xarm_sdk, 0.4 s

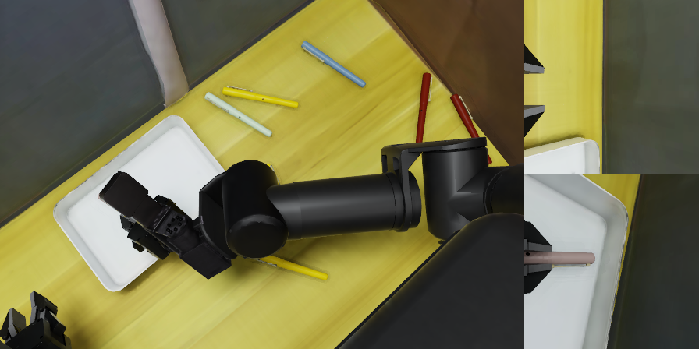R 395 131 35, 62 30 -73, 31 -94 -12, 12. L 357 322 115, 71 -1 -71, 0 -100 1, 31. Camera 169 37 857, 17 -14 -98, -63 -77 0
right.set_servo_cartesian([395.0, 130.7, 35.0, -170.8, -42.2, 12.1])
right.set_gripper_position(96)
left.set_servo_cartesian([357.4, 321.6, 114.6, 179.4, -45.0, 0.2])
left.set_gripper_position(245)

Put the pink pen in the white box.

right.set_servo_cartesian([395.7, 135.6, 23.4, -170.4, -42.2, 11.9])
right.set_gripper_position(192)
left.set_servo_cartesian([357.6, 321.3, 114.9, 179.4, -45.0, 0.2])
left.set_gripper_position(240)
